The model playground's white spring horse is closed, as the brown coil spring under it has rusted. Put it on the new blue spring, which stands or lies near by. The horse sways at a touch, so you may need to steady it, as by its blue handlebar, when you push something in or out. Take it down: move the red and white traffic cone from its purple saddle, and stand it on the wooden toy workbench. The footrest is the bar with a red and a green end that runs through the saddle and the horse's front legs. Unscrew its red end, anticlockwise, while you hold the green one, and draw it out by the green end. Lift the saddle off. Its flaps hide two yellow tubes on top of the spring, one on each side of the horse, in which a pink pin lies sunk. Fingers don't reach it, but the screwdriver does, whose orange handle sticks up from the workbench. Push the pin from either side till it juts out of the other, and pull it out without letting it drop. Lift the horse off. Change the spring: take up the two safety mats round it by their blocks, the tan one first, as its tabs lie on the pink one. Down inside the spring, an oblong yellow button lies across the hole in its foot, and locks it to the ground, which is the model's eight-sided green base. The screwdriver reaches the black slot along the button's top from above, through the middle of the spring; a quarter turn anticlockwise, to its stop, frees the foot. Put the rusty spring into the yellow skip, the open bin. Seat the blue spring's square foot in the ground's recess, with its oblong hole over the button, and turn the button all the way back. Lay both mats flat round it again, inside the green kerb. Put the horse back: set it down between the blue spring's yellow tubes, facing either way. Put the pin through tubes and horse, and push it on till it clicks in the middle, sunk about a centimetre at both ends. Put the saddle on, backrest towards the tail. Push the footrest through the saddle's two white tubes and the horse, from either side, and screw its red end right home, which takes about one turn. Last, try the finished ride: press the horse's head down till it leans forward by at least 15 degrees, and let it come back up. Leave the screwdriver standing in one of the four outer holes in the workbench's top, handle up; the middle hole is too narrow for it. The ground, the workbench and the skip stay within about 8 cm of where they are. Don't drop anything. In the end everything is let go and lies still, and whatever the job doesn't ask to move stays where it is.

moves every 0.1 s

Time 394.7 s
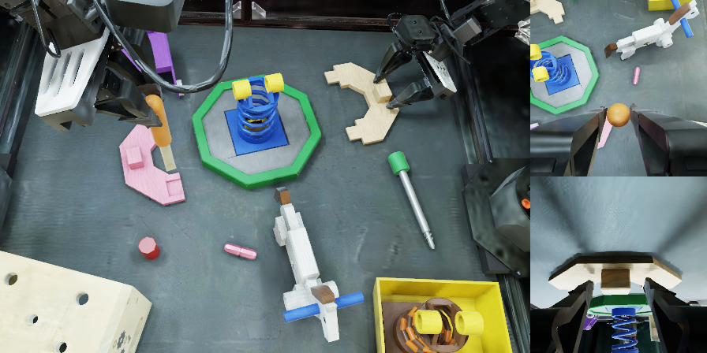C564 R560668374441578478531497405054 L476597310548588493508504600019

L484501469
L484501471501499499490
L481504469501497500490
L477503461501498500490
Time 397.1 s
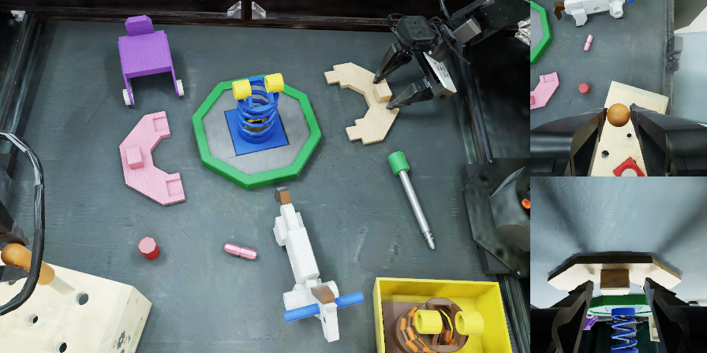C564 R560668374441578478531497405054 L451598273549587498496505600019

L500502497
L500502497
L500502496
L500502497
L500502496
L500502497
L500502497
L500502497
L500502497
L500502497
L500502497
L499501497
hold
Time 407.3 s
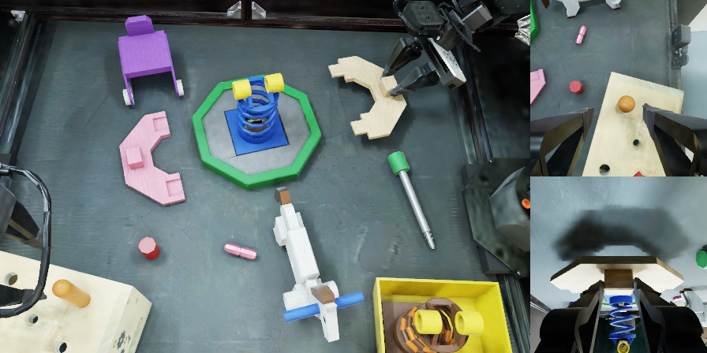C564 R560659372441577476531495405030 L448615276556582492499510599043

R500487505 L498504537492502488505
R500494504 L500512533494501489500
R499495505 L500516532496500489500
R500497504 L501520532498499489500
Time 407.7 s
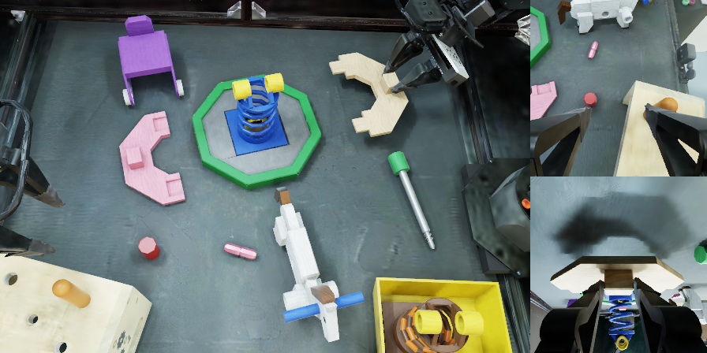C564 R560658372441577476532495405030 L448617287566573486502517599046

R500497504 L501523534498498488500
R499496504 L501517524499498492500
R499497504 L501517524500497493505
R500497504 L501520527501497492505
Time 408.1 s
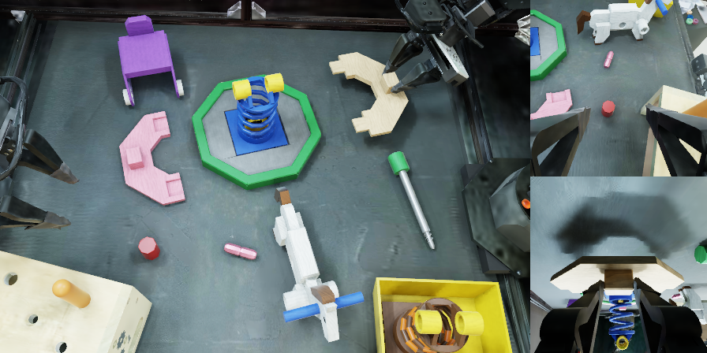C564 R560658372441577477532495405030 L448623297575564487501518598048

R500497504 L502523534502494491500
R500497504 L502516524501495494500
R500497504 L502517521502495496500
R500497504 L501522524503495496500
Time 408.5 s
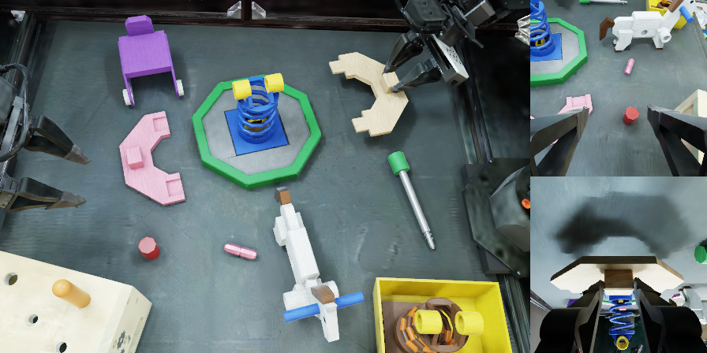C564 R560658373441577477532495405030 L449630308582556494496516599051

R500497504 L501526533504492496500
R500497504 L501520524502494498500
R500497504 L501522523502494501500
R499497503 L501526524503495502500
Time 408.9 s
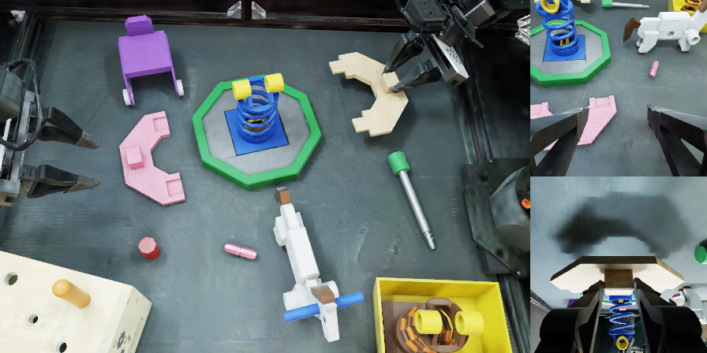C564 R560658373441577477532495405030 L450635316585553502490512599051

R500497504 L501530531503492503500
R499497503 L500523522501494502500
R499497503 L500522519501496503500
R500498503 L500522517501497504500
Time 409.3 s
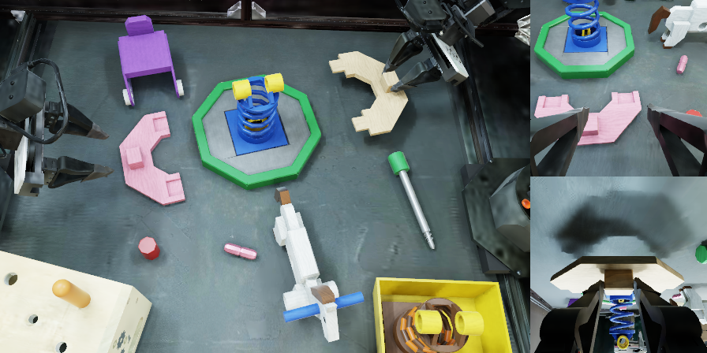C564 R560657373441578477532496405030 L450644326583555511482508598051

R500498503 L500523519500496505500
R500498502 L499521516500496505500
R500498502 L499516511500498504500
R500498503 L499514508500498503500
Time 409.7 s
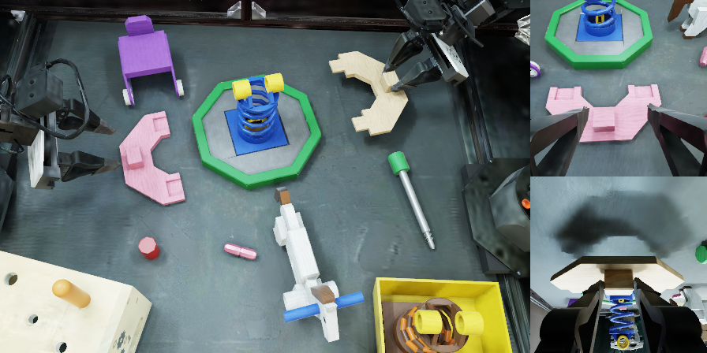C564 R560657373441578477532496405030 L451649331580558515478506597051

R500498502 L499512507500498503500
R500498502 L499512506499498503500
R500498502 L499511506499498502500
R500498502 L499510507499498502500
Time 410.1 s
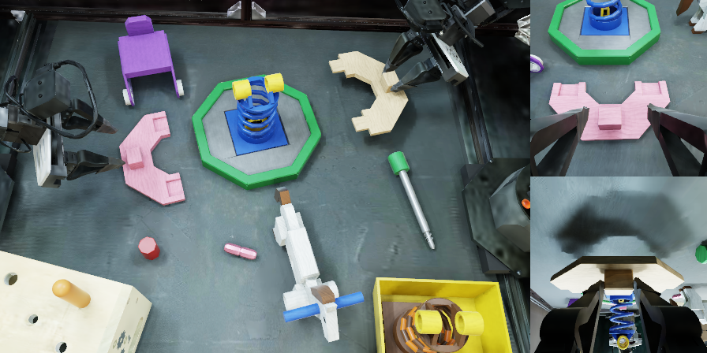C564 R560657373441578477532496405030 L451652333579559516476505597051

R500498503 L500510507500498502500
R500498502 L500509506500498502500
R500499501 L500507504
L500504503
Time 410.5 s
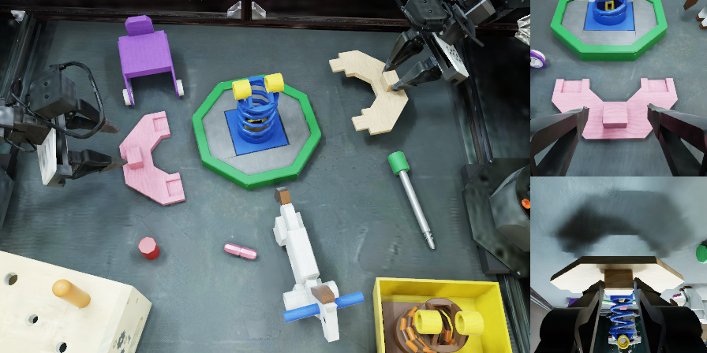C564 R560657373441578477532496405030 L451654335578560517475505597051

L500502502
L500502501
L500502501
hold
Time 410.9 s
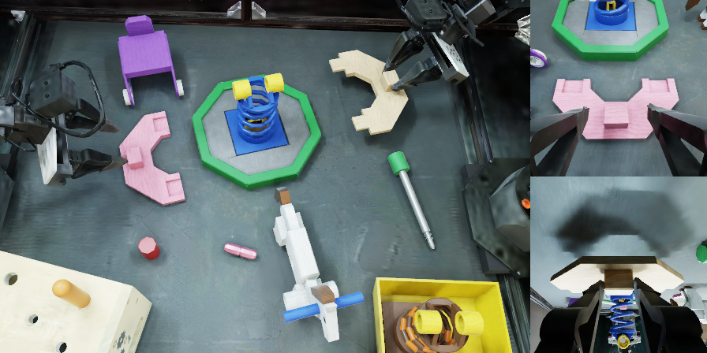C564 R560657373441578477531496405030 L451654335578560518474505597051

hold
hold
hold
hold
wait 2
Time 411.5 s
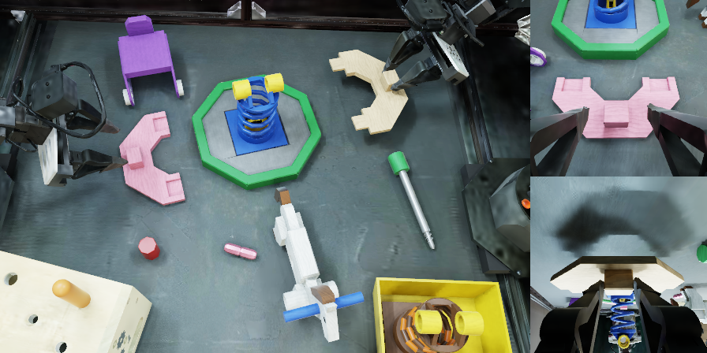C564 R560657373441578478531496405030 L451655335577561518474505597051

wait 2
L500510501500500501500
L500520502500499502500
L506522505500499501500
L510519506501498500500
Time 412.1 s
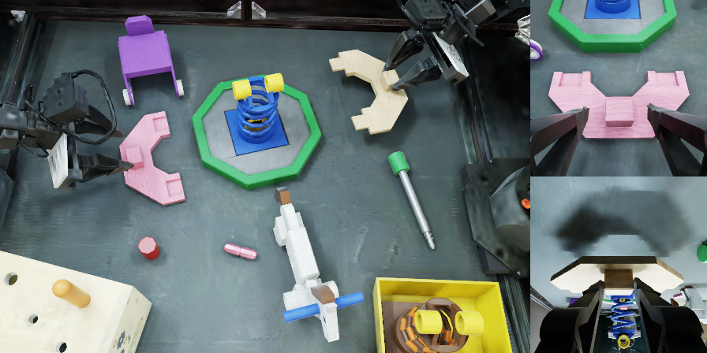C564 R560657373441578478531496405030 L452661336576562519473504596051

L512512506
L511509504
L509507501
L507507500
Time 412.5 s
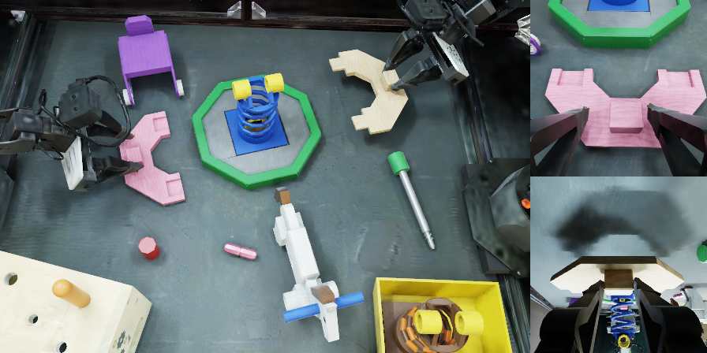C564 R560657373441578478531496405030 L454666338576562520471503596051

L506506499
L506502499
L505499499
L503498498
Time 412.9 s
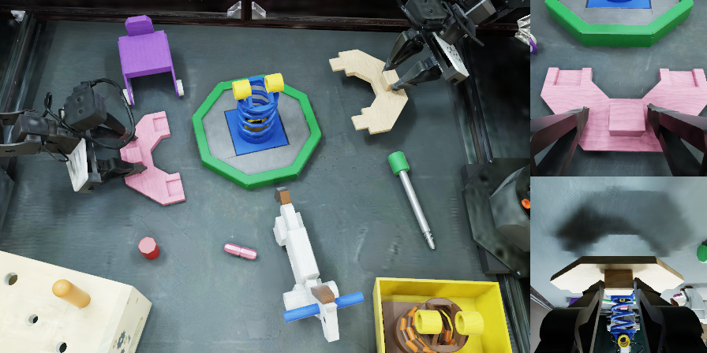C564 R560657373441578478531496405030 L455667339576562520472503596051

L501499496
L499500494499502498500
L496501492498503499500
L495502493
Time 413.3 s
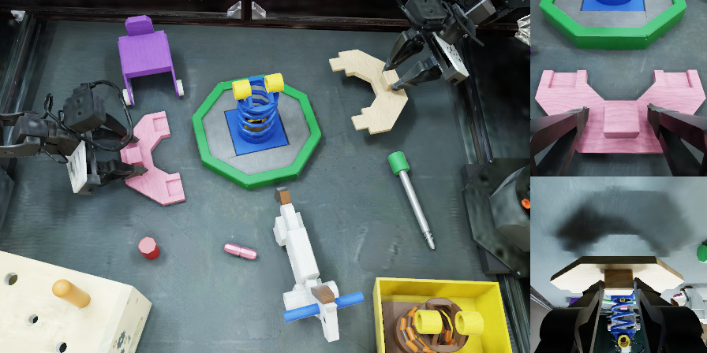C564 R560657373441578478531496405030 L455667337577561518474504596051

L495501496
L496501497
L496500498
L496500498
L496500498
L497500498
L497500498
L497500498
L497500498
L497500498
L497500498
L497500498
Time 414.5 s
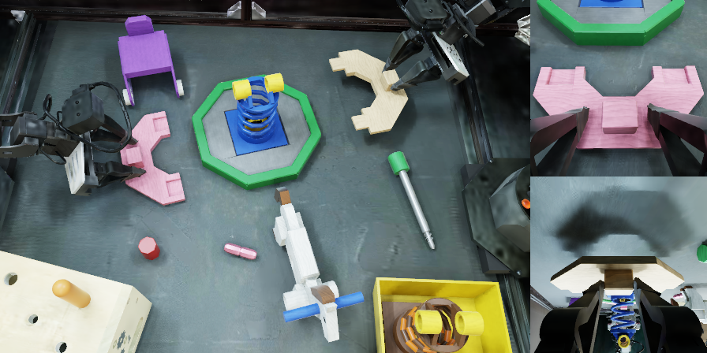C564 R560657373441578478531496405030 L455668337577561518474504597051

L498499498
L498499498
L498499498
L498500498
L499499498
L499499499
L499499499
L498500498
L498500498
L498499499
L498499498
L498499498
L498500498
L498500498
L499499499500500500460
L499500498500500500460
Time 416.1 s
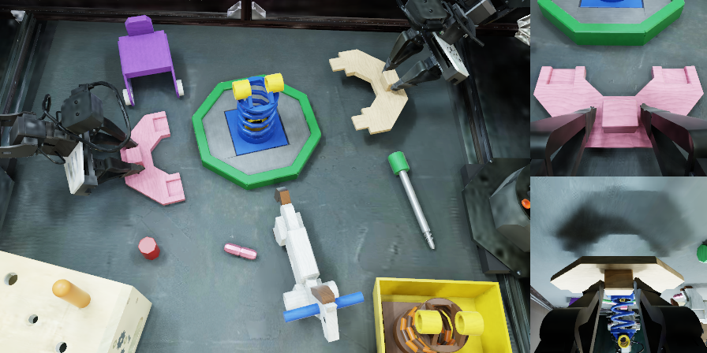C564 R560657373441578478531496405030 L455667337577561518474505597038

L499500498500500500462
L499500498500500500471
L498500497500501500471
L499500497500501500471
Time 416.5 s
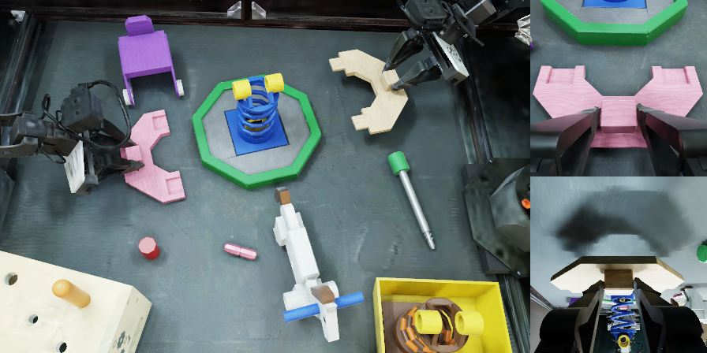C564 R560657373441578478531496405030 L455667338577561519473505596030

L506485500500501499490
L512471501501501497490
L515460502501501497490
L514458501
